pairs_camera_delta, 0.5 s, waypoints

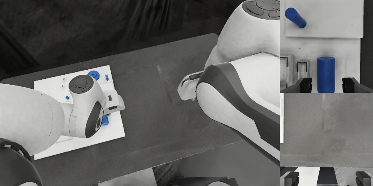R 201 -2 525, 3 46 89, 96 -27 11, 78. L -159 93 760, 2 42 91, 96 -26 10, 40. Camera 790, -1 -43 -90

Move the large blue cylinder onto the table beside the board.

R: grip=+1 | L: position x=+0 y=+16 z=+33 rotation rx=-0.7 ry=-1.2 rz=+0.2 grip=+1
